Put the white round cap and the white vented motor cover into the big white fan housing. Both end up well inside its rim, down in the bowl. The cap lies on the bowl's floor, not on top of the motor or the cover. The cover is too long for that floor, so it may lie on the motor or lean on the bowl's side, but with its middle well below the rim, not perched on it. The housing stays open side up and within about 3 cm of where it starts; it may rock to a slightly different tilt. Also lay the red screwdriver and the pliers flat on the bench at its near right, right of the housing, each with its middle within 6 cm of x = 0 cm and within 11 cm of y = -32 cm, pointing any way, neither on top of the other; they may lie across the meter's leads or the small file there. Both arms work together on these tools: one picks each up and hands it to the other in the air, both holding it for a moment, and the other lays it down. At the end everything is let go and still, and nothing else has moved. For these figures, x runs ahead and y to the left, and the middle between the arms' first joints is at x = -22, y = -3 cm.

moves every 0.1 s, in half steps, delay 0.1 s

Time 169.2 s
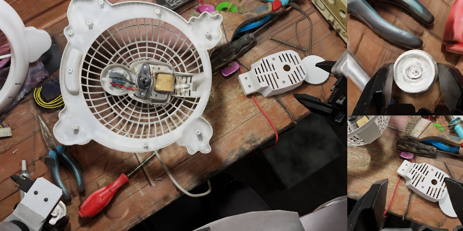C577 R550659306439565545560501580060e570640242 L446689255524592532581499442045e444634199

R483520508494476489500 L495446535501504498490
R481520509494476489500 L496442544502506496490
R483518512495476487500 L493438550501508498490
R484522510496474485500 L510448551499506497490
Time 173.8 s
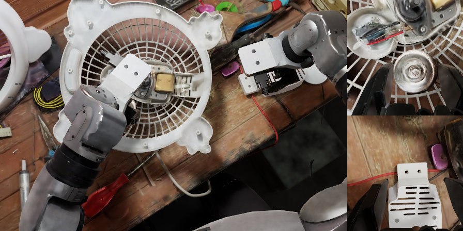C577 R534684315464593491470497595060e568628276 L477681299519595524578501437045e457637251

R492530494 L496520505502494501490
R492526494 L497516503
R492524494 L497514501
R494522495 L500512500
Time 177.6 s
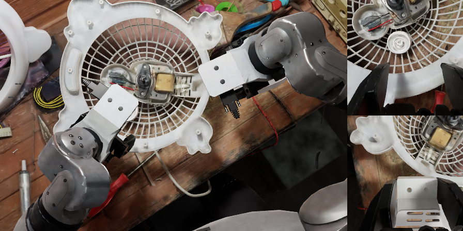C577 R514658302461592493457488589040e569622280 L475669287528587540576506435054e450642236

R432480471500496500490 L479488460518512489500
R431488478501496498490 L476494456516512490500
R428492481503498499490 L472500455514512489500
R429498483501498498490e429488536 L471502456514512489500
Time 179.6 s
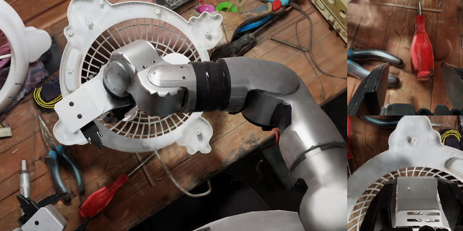C577 R466664295460591492443483580040e527624290 L457682255554566552564509424054e457641193

R493506510 L504510486
R493506510504498502490 L504510486500500496500
R494506508 L504512486
R493504506 L504510486e494492495
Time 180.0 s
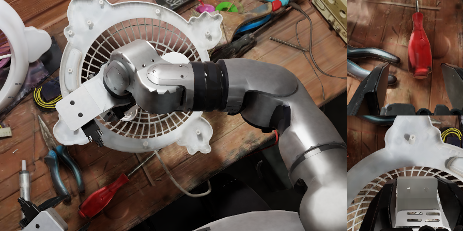C577 R466667296460591492442482580040e527624289 L457683254555565553563509423054e457641193

R494500504 L503508488e494492495
R494496504 L502504490
R494496504 L503502493
R494494504 L503500493
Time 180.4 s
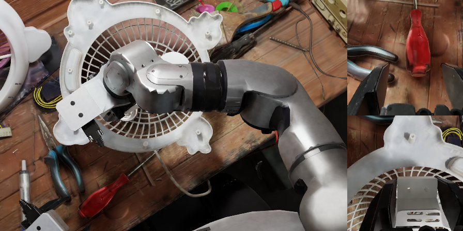C577 R466667296460591492442482579040e527625289 L457684253555565552563509423054e457640193

R495494502 L501500492
R497494503 L501500494
R497496503 L500500496
R497496501
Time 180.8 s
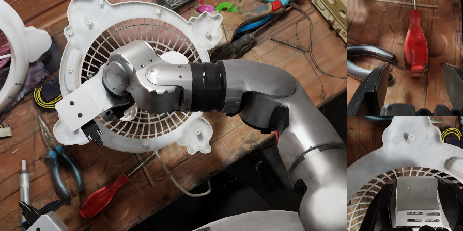C577 R465667296460591493442481579040e527625289 L458684253555565552564508423054e457640193

hold
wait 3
R503518503502498501490 L514510508501500498495
R504530506501496503490 L524518515501500498495
R504534506 L524520515
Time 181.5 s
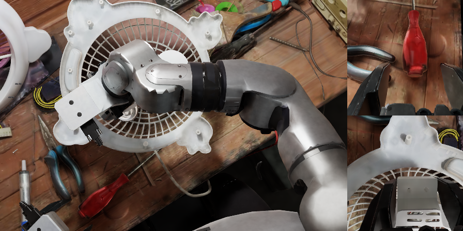C577 R465668297459591493442480579040e527625289 L459685253556564553564507423051e457640193

R505530504 L518520513
R503526503 L517520512
R504524500 L516518514
R504520500 L513516510
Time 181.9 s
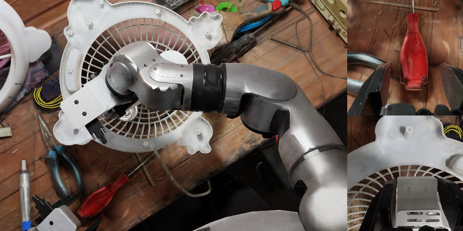C577 R465672298458591493442479578040e528627288 L462688255556564553564507423050e459642194

R505518498 L511514509
R505516498 L510512507
R503516497 L509510509
R503516497 L509510509
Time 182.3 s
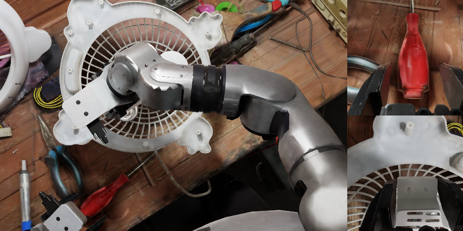C577 R465674298458590493442479578040e528627288 L464690257556564553564507423050e459643196

R503516497501498498490 L509510509
R504514495 L508508506
R504510495 L505504504
R504508495 L503502503
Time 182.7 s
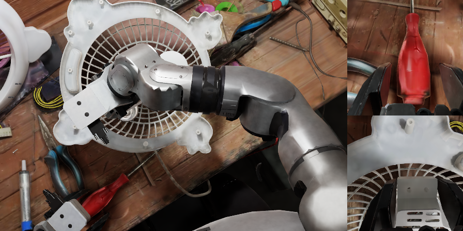C577 R465675299458591494441478578040e528628287 L465691257556564552564507423050e460644196

R504508495 L503502503
R504508495 L503502503
R503506497 L503502503
R503504499
hold
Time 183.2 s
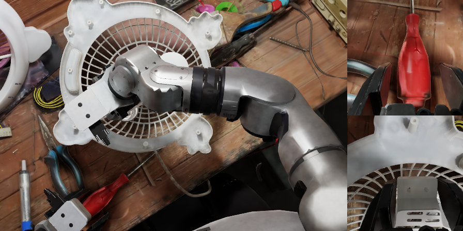C577 R465676298459591493441479578040e528628287 L465691258556564552564507423050e460644196

hold
hold
hold
R500500500498500499514 L500500500500500500467
R500500500498500499513 L500500500500500500467
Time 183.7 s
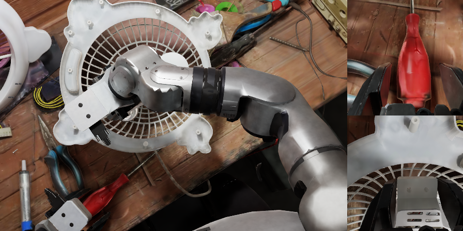C577 R466676298459591493441479578041e528628287 L465691258556564552564507423044e460644197

R501498498498500499510 L500500500500500500479
R499496497 L500500500500500500484
R498496499 L500498500500500500484
L500500500500500500484
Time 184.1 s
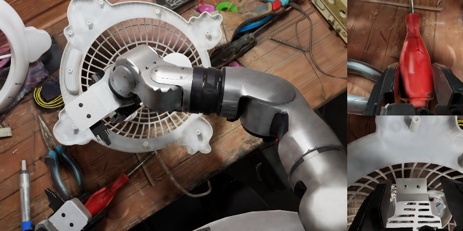C577 R466676298459591493440479578052e528628287 L465691258556564552564507423033e460644197

R504486502 L487498490
R510474502 L477498479
R519456502 L465498471
R524448500 L462496468
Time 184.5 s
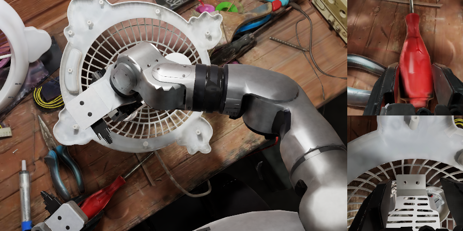C577 R467673299460591493440480578052e529627288 L463691256556564552564507423033e459643196

R536442492496504500500 L466484469501502498490
R544440485492506499500 L472472470501504498490
R546446481490508498500 L491444481502508496490
R542456479489506500500 L505424489504512495490
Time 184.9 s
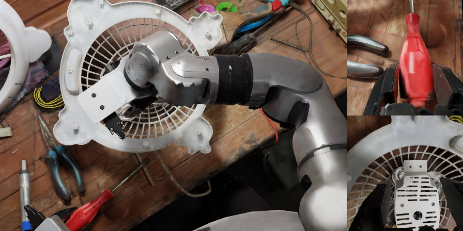C577 R474664298461592492442482579052e535624291 L458689250557565550562506422033e456641194

R538462480491506500500 L514416498504514495490
R539468482492508499500 L522418510504514495490
R539470482490508498500 L531418518503514497490
R540472483490508498500 L536418523502514496490e467464496
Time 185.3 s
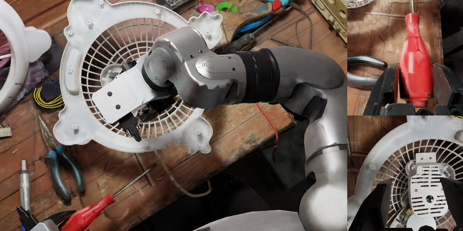C577 R481658295461592489444486582052e540621292 L461676250563563546556505417033e454636190

R529480489492506499500 L526442516502510496490e470468498
R528480486494506499500 L534454526502508496490
R533480484492508499500 L545458542502506496490
R540476483492510499500 L552452550500508500490
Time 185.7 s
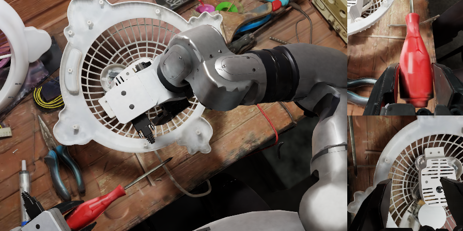C577 R487654292462591486447491584052e544620293 L466667254566562542550505414033e450632191

R530482487492508499500 L540468533
R531484485492506499500 L543478532498504499490
R535484485492508499500 L547482541497504501490
R540482483492508499500 L557480550499506502490
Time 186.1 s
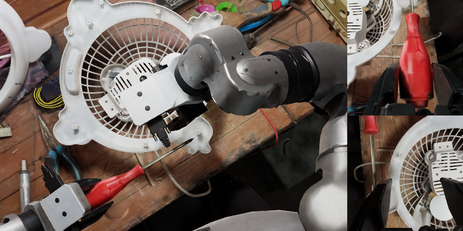C577 R492650289463591483450495586052e548618293 L473661262567562540547506412033e445634197

R530484487494508499500e527480499 L544490533
R524494486494506499500e522484499 L539496526496502500490
R520500485492506499500 L532498526
R515504487494504499500 L532496527499502502490
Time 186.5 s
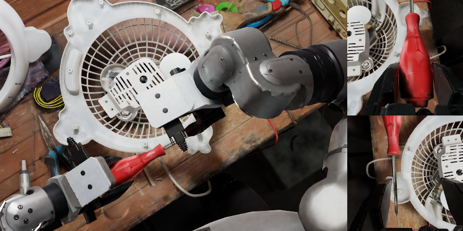C577 R498648286463591481452499588052e553616292 L481658269568563538545506411033e443637208

R512504492496506498500 L524498520
R511504494498506499500 L519498517
R511504496496506498500 L515498515501502503490
R510504498 L510496516
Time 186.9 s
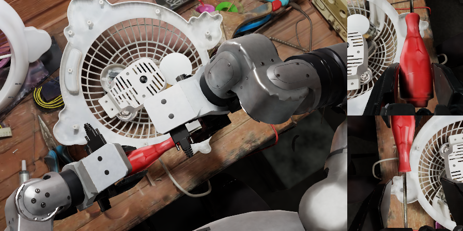C577 R499648284463591480453501588052e554616292 L486658272569563536543504410033e443638215

R509504500 L507496514
R507504499 L505498513
R507504499 L505498513
R507504499498506499500 L505496513
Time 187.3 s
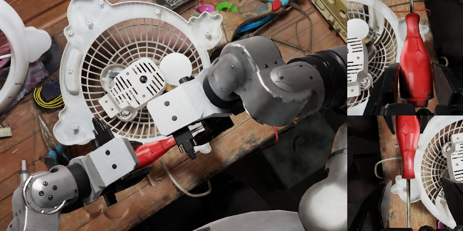C577 R500648283463591479453501589052e555616291 L488657274569563535542504409033e443639218

R507504499 L502496514
R505504502e509490500 L500496511
R503504503e509490500 L499498508
L497498507
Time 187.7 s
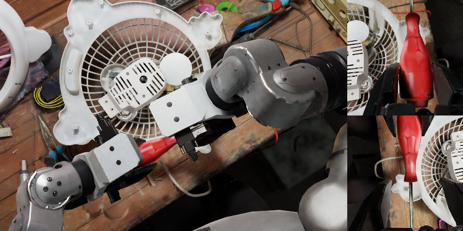C577 R501649283463591480455501589052e555616291 L489657275569563535542504409033e443639220

L497496507
L497496507
L497496507
L498496505
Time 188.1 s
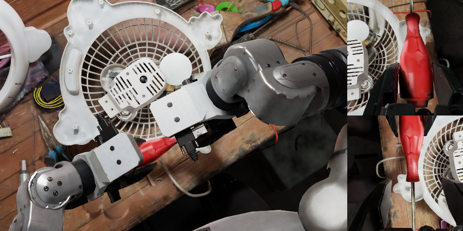C577 R501649283463591479455502589052e556616291 L489658275569564535542504410033e443640220

L498496504
L498498504
hold
hold
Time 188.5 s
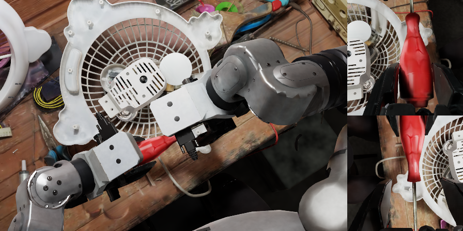C577 R501649283463591480455502589052e556616291 L489657276568564536543505410033e443639220

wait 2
R495516498498498499500
R489530495498496499500
R492528494
R491526496
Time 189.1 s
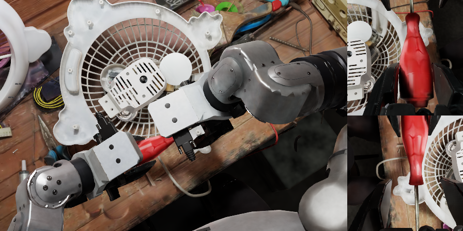C577 R500652283463590478455504589052e555617291 L489657276568563536543506410033e443639220

R491524496
R489524495
R490520498
R493516497
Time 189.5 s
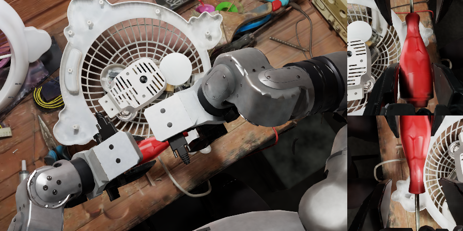C577 R499656282464590478455504589052e555619290 L489657276568563536543506410033e443639220

R493514497
R495514496e497496503
R494514495e496496505
R497514492
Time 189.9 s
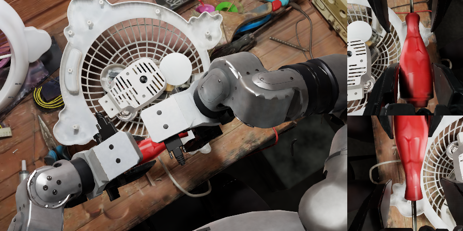C577 R498658283463591479455502589052e554620290 L489657276568563536543506410033e443639220

R494508493
R495504496
R498502495
R500500496
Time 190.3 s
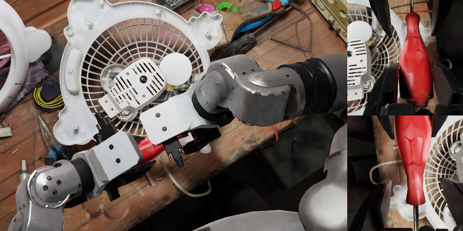C577 R497659282463591479455503589052e554620290 L489657276568563536543506410033e443639220

R498500495
R500500496
hold
hold
hold
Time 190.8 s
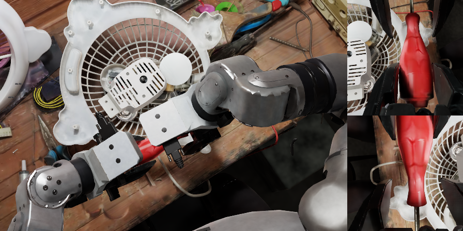C577 R497659282463591478455503589052e554620290 L489657276568563536543506410033e443639220

R500500500501498498460
R500500500501498498460
R500500500501500498470
R500500500500500500485
